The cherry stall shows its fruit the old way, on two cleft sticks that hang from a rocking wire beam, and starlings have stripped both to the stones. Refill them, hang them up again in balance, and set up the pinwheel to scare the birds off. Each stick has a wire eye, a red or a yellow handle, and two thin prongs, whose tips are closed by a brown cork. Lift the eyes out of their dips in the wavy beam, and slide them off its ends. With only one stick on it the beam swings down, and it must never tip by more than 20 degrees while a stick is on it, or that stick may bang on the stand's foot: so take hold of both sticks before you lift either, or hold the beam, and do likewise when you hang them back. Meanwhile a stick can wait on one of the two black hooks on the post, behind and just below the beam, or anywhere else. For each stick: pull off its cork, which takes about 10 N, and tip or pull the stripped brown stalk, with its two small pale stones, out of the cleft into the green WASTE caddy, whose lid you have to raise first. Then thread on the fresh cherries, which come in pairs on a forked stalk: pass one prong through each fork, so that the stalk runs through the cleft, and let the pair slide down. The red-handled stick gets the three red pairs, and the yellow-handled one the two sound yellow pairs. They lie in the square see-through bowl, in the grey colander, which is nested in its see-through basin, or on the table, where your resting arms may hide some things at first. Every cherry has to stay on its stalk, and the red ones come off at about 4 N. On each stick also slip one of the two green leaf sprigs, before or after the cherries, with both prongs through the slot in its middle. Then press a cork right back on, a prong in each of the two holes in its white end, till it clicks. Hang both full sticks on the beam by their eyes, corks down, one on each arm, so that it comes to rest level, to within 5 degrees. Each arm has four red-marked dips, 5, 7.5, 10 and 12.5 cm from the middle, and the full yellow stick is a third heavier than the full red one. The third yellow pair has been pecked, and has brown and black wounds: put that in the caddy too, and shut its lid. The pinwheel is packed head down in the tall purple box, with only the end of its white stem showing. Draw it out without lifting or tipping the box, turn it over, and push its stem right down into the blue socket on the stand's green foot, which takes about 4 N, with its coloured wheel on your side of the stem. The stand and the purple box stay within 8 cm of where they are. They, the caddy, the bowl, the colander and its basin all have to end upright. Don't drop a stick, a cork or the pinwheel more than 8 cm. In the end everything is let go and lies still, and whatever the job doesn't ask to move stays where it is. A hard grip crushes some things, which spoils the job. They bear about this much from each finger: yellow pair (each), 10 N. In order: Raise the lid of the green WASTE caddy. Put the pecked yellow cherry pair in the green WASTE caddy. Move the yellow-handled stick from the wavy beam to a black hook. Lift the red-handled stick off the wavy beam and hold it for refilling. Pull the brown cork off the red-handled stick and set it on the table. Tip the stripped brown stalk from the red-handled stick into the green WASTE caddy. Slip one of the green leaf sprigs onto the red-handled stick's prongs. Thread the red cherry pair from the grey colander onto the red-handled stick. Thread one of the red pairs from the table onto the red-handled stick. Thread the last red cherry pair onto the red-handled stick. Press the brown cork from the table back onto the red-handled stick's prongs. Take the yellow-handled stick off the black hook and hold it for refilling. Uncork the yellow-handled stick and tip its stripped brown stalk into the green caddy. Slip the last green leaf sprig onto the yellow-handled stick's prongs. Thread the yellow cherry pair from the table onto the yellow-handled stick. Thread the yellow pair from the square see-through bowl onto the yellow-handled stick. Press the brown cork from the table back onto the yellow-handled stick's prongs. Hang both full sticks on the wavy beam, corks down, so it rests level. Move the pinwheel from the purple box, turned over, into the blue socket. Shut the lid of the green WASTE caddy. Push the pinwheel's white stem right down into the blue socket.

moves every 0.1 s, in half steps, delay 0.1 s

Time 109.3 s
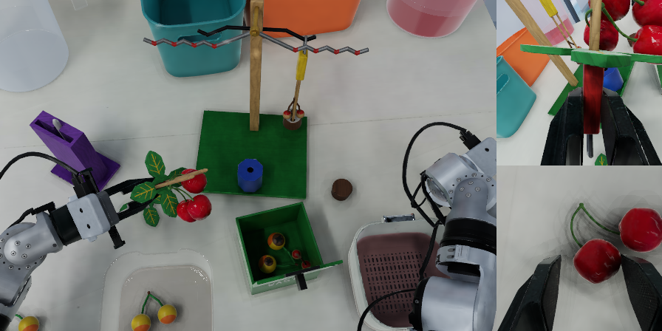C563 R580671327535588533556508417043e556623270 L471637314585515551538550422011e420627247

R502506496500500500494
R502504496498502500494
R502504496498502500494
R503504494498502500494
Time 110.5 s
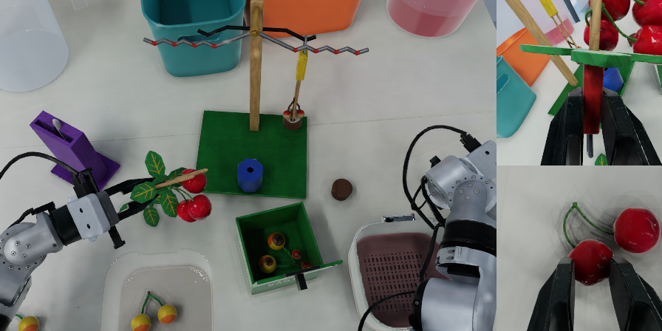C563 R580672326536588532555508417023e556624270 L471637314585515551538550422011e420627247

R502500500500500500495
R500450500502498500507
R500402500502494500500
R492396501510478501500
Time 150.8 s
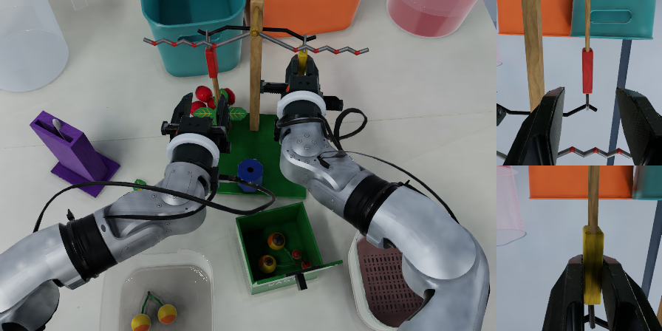C563 R522623359509517598400502509012e546607280 L485627343508522597400501508039e441613273

hold
hold
R504488498 L495494489494500495500
R510476499 L492488481489500493500
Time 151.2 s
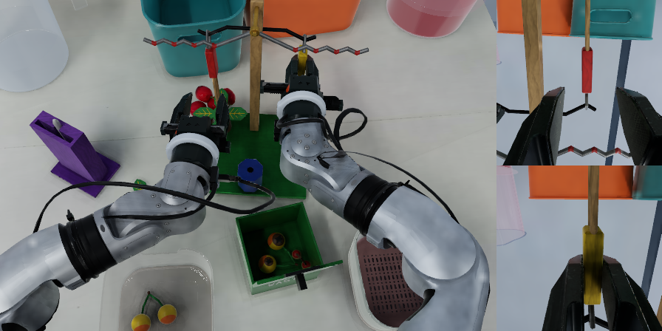C563 R522622359509516598400502509012e547606280 L484626342508523597400504507039e440613273

R522476498 L488486475485500491500
R534482497 L492484473483502490500
R541492496 L492480473485502491500
R543496496 L492480473485502491500
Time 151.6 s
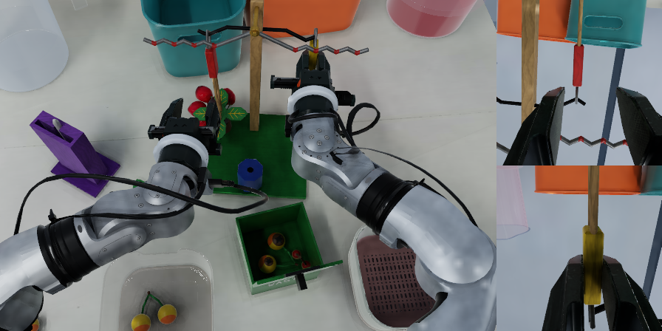C563 R527620359510516598400503509012e550604278 L481624338509530595401509506039e437611272

R554508485 L492480473485502491500
R563518472 L492478473483500490500
R543512446 L494482475485502493500
R515500427500498504490 L496486480487502493500
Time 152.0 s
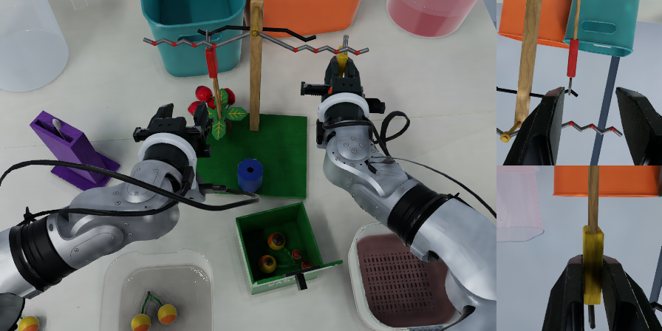C563 R538621354511517598401503511012e557603273 L479621334510539592401515504039e434608270

R498498415 L496488482489502493500
R496500437 L497490488492500495500
R493502447491496515490 L495488486490500495506
R495502449483498529490 L494486481489500493506
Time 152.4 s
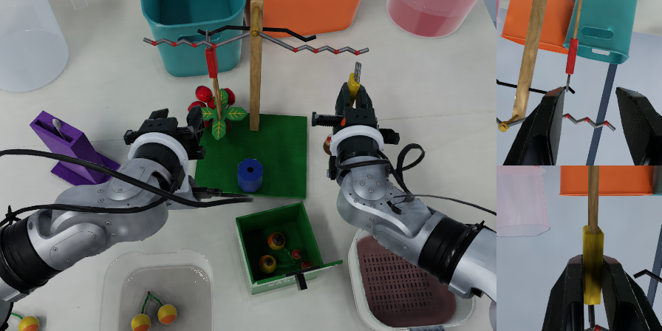C563 R537621343508518598400501508012e563601266 L478619331511543589402519503041e432606269

R498502458474500538490 L490482475485502491500
R491500471474498542490 L490482473485502491500
R489502485472496542490 L492480473483502490500
R491502489474496544490 L494482473483502490500
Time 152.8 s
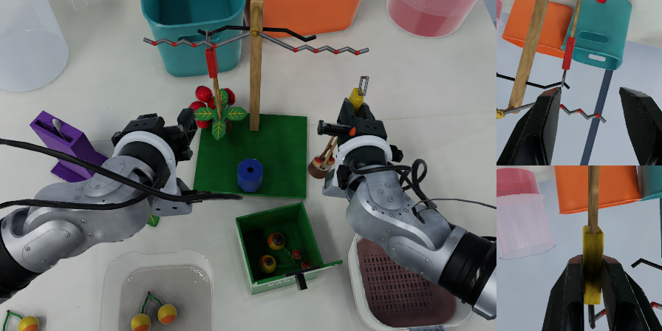C563 R537621337502534594403480510012e566598262 L476616327513550586403524501044e430603268

R491502493474498544490 L496484474483500490500
R495500493474500542490 L496484474483500490500
R495500493472498542490 L498484474483502490500
R495500493472498542490 L496484474483500490500
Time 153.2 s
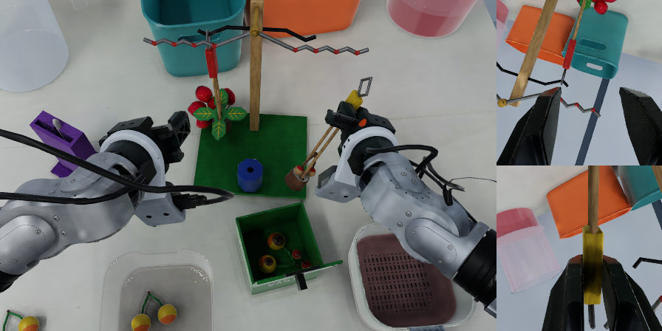C563 R535622336491547588410459513012e567597260 L475613322516557581405530498044e428600267

R495500493474498544490 L500486474483500490500
R493498493474498544490 L502484476481500490500
R494496495474498544490 L504484478481500488500
R492494495474498544490 L504486478481500488500e497470490
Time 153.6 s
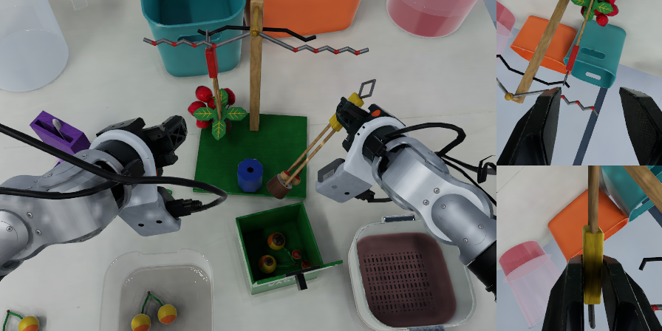C563 R534623335478557579421442520012e567596259 L476609318520563575406535495044e428597266

R491494493474498544490 L504486476483500490506e495468488
R487494493474498544490 L504492476481498490506
R487494493474496544490e499514508 L510498477477500490500
R489492493474498546490e497516510 L510494479479498490500
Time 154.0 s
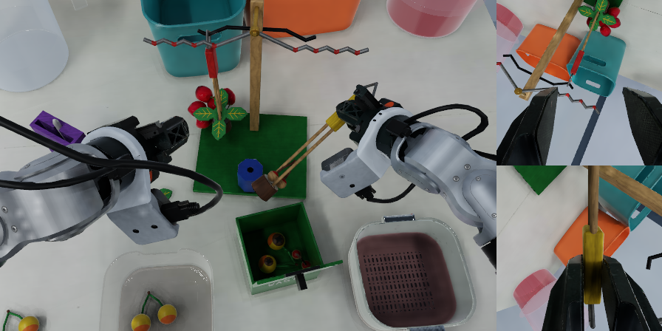C563 R533624334464562570436429530012e567596260 L477606313524569569408539492050e428592264

R489488493476498546490 L512488479481498490500e505472492
R488482495478498546490 L514488477481498488500e505468490
R489490493476496544490 L512494479479498490500
R491492493474498544490 L514498479477498490500
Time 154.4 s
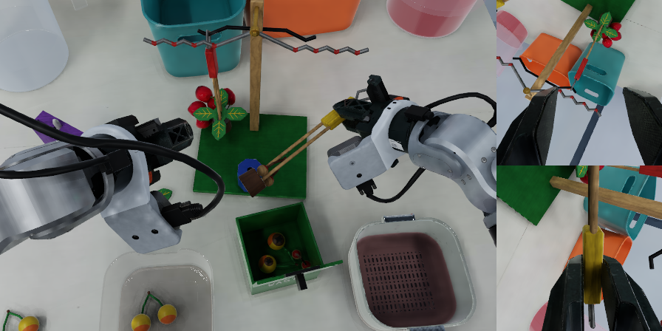C563 R531624334449561560454421541012e566598262 L480603309528573563411544488050e429588264

R493490493474498546490 L516492481479498490500
R493490493474498546490 L518490480479498488500
R491490491476498546490 L518490480479498488505e507470491
R491488491476498546490 L518486480481498488505e505466486
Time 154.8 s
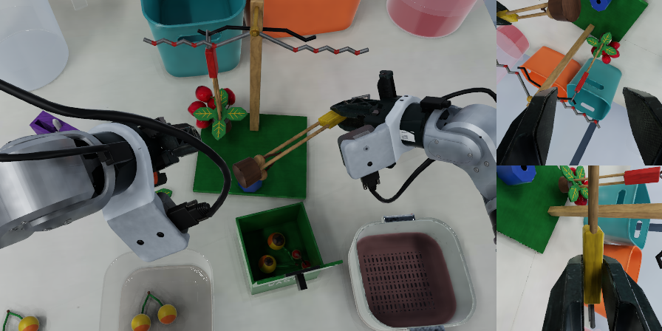C563 R529625332433556549474421555012e564601266 L483599304532577555414548483053e430585263

R487490491476498546490 L514494481479498490500
R485490491476498546490 L516502483475498490500
R485496487476500546490 L518496482477498490500
R481498486476500546490 L520490482479498490500
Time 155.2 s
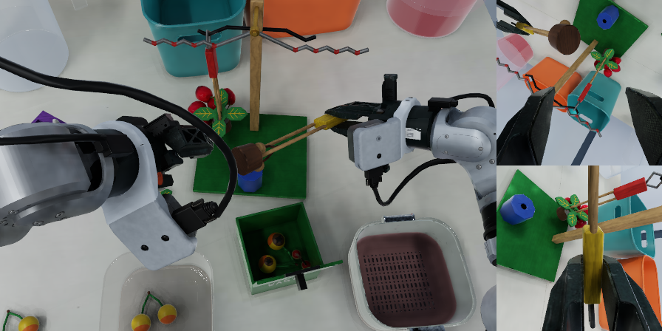C563 R526626330422547541490425566012e563605267 L486598301536581547416550478054e431581262

R474506482476500546490 L517496486483496490500e509478493
R468512479476498546490 L519500492485498491500e507480491
R459524470478498544490 L514516499487496493500
R455528470482500541490 L514524505488498495500
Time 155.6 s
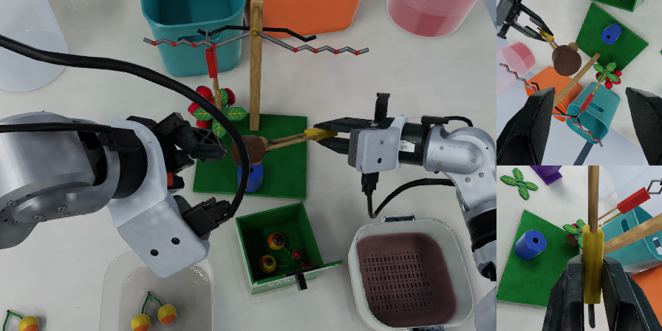C563 R521631326412533535506436577012e563609266 L489597298539582541419552474054e433579262

R459526470485500533490 L512520505492498497500
R466522475488500527490 L510518505492498499500
R470518479490500521490 L507514507494498497500
R477516484492502517490 L505512507494498497500e502492496
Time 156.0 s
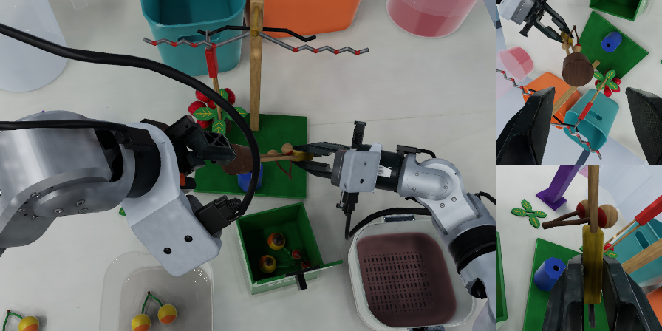C563 R514636321408523532514444582012e564614265 L491598299540583539419553473054e434579262

R483512486493502515490 L503512506e503490494
R487512487493500513490 L502512504
R489510489495500512490 L501510506494498499500
R491508491495502510490 L502506504
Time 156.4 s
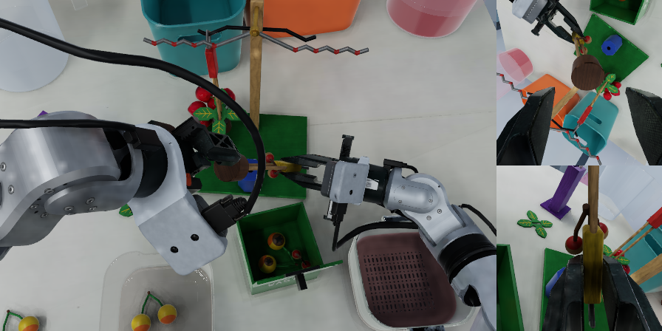C563 R510639319407518531517448584012e564616264 L492600299541583538420552472054e434578262

R493508491495502510490 L502506504
R491510491495500510490e501518492 L502506504
R493508491495500508490 L502504504
R498498498497502506490 L502504504
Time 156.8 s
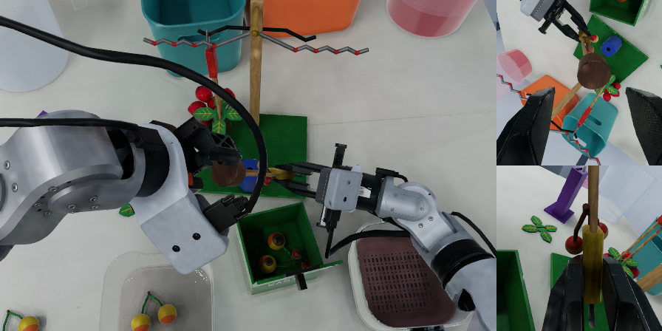C563 R508641317406516530519451585012e564618264 L492600299541583538420552472054e434578262

R504494500 L500504504
R506496501 L500504504
R506496501 L500502504
R506496501
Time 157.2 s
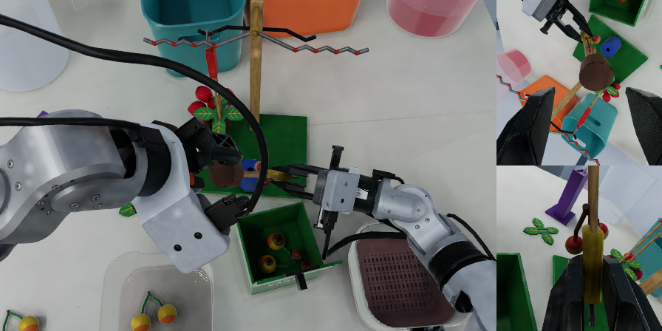C563 R508641317406515530519451585012e564619264 L492601299540583538420552471054e434578262

R504496502
R502496502
hold
hold
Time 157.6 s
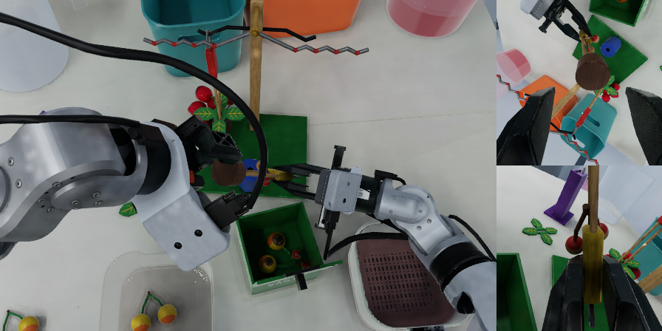C563 R508641317406515531521452585012e564619263 L492601299541583537420552470054e434578262

hold
hold
L509522509500500498500
L519544516502500496500
L522554520
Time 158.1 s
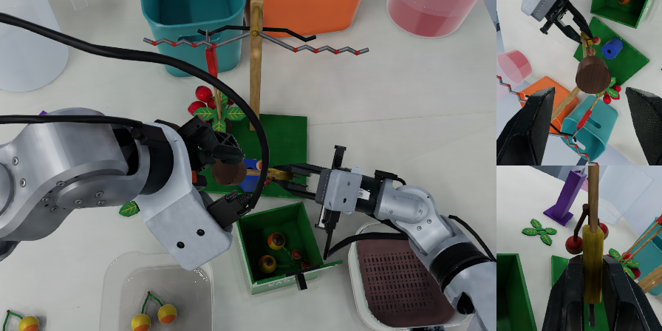C563 R508641317406514531521452585012e564619263 L494604300542583537421553470054e435579263

L520548522
L513528515502500500460
L503512508502498500460
L500500504502498500470
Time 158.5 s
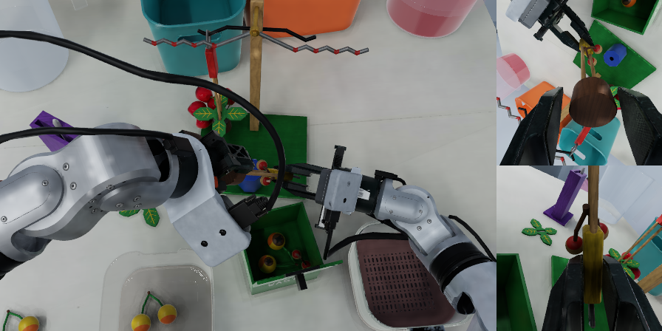C563 R508641317406514531521452585012e564619263 L497610303543583537421554471032e436581265

L498500502502498500481
L498500502502500500481
L498500502502500500481
R500498500500502496490 L494490497
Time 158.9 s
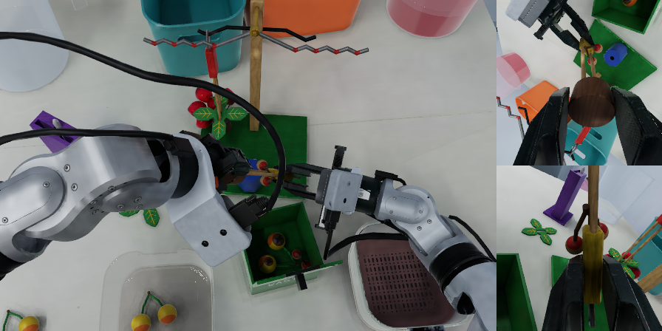C563 R509641317406514531521452585012e564618263 L497610303543582537421554471032e435581265

R500500500499504492490 L489480491
R500500500499504492490 L485472487
R502506500497504492490 L483468484
R504512500497504492490 L483466486
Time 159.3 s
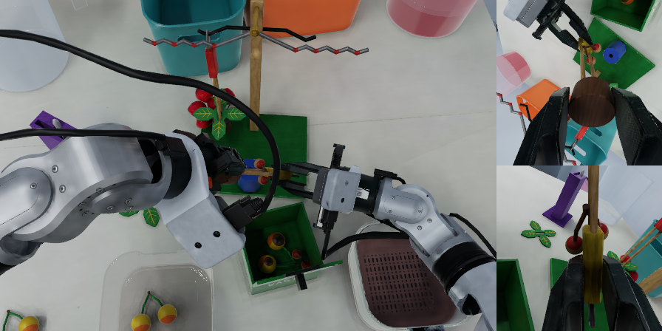C563 R507638316406515531520450584012e565617263 L495608301542583537420553471032e435580264

R510518505495506491490 L483462486
R512522505495506491490 L481462488
R517528508493508491490 L483462490
R521534510491510491490 L484464495
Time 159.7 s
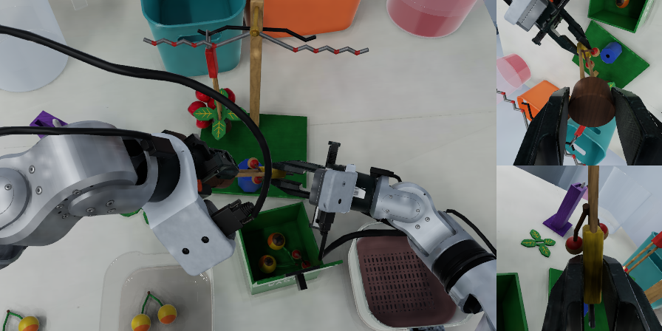C563 R505634315405511529519447583012e565616263 L493604299542584536420552472032e434579263

R523538512489510489490 L488468497504496496490
R523542512487510489490 L488472505504496496490
R525544514487510491490 L487474511504496496490
R527546512487510491490 L489474511504496496490
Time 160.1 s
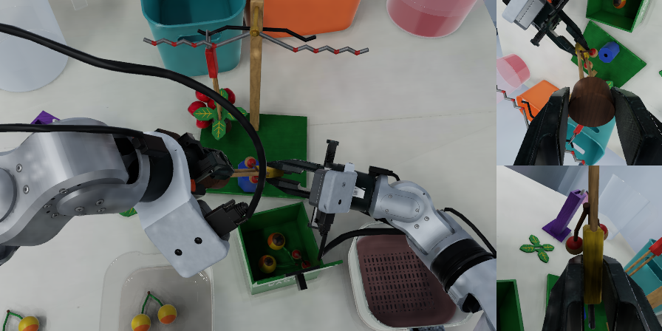C563 R504633315404509528519447582012e564616263 L492603299542584535419552472031e434579262

R527548512487508493490 L489476515504496496490
R527548510487506493490 L486478517504494496490
R525550510485508493490 L487478515504494496490
R525550508485508489490 L487478511506494497490
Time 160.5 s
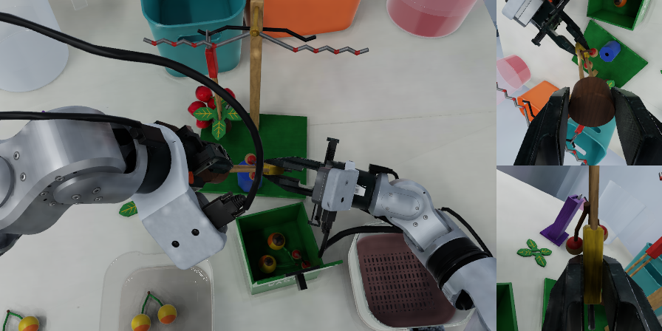C563 R505633316404505527520446582012e563618264 L492603300543584534419552472031e434579263

R524550506485510487490 L487480509506494497490
R524550506485510487490 L487480509504494496490
R524550506485510487490 L487480507504494496490
R523550508485508485490 L487480507504494496490e495488488
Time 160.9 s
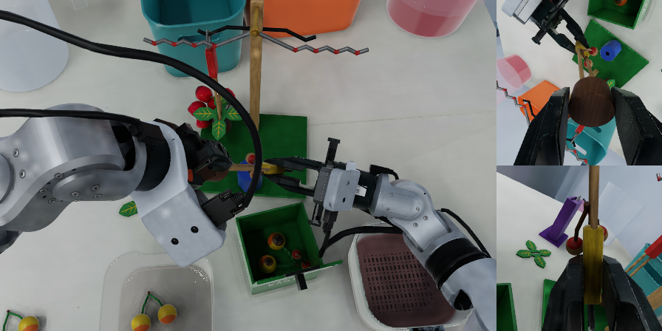C563 R507638317406511531522450584012e563618264 L490602301542583536420553470031e434579262

R508522499495502493490 L498488502e499490490
hold
R496498498 L500506500
hold
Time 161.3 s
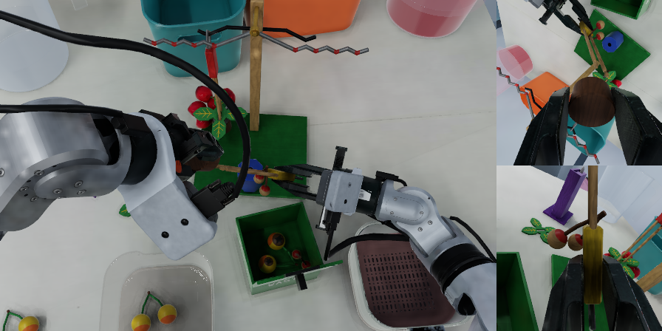C563 R509641317406514532521451585012e564619263 L490600302542582538421554471031e433578261

hold
hold
hold
hold
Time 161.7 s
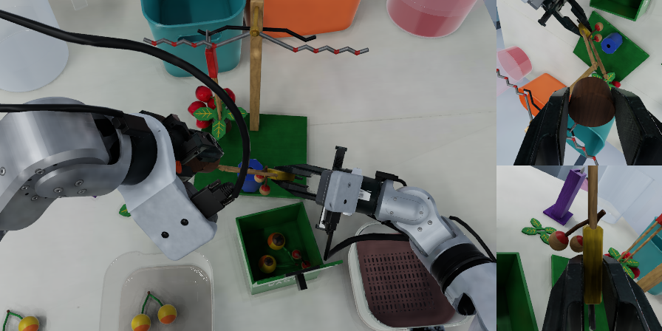C563 R509641317406514531521451585012e564618263 L490601302542583537421554471031e433578261

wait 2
R510494503509500495490 L478518498497500506490
R520490504519502490490 L454538498493500509490
R530488507525504486490 L438554496489500515490
R532486507530506485490 L434560496488500517490
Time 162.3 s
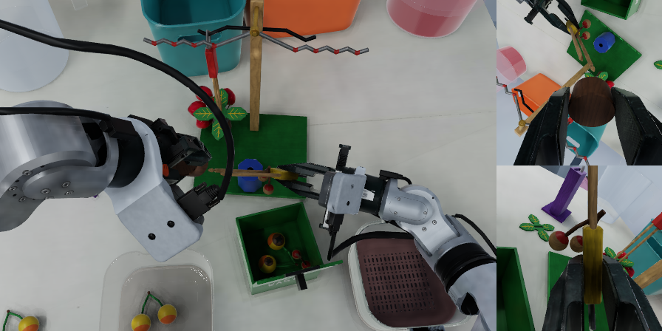C563 R511640318407516533519443580012e565617263 L484605301539585535420550468031e430580260

R531486509530506485490 L436560496488500517490
R532486507528504484490 L434560496488500517490
R532488507528504484490 L434558496489502515490
R534486507528506484490 L432558496489502515490
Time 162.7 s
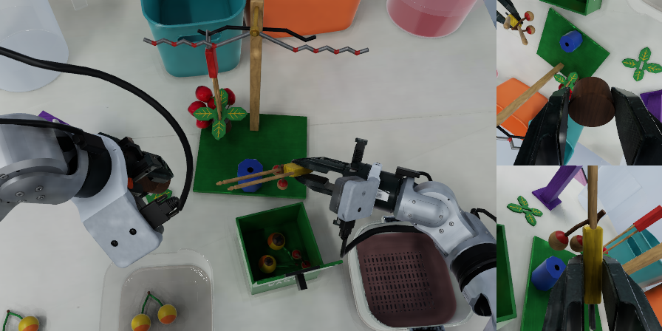C563 R516637319409519538514429569012e566615261 L473615301532591528416541464031e426584258

R534486507530506485490 L432558496489500515490
R534488507528506484490 L434558496488500517490
R532488507528506484490 L434556496488500517490
R534488507528506484490 L434556498488502517490
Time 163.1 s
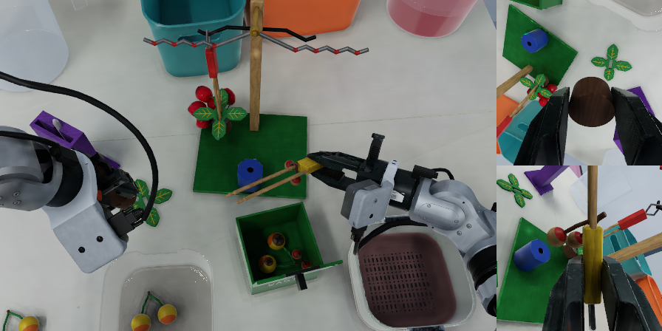C563 R521635321412520543509417555012e567613260 L461625300524595522413531462031e423587256

R534488507528506484490 L432556498489502515490
R535488507528506484490 L430558496489500515490
R535488507528506484490 L430556496489500515490
R534488507528506484490 L432556496489500515490
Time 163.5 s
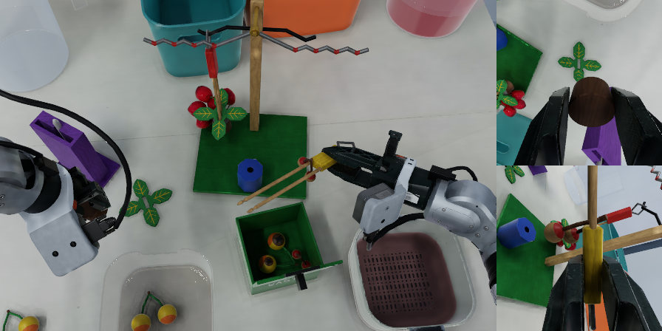C563 R527632322415520549501408540011e568612259 L450635299516598515411521460031e422591256

R534488507528506484490 L432556498487500515490
R534488507528506484490 L434556496487502515490e505512512
R532488507528504484490 L432556496489502515490e507514515
R528488507528502482490 L428558493486500517490
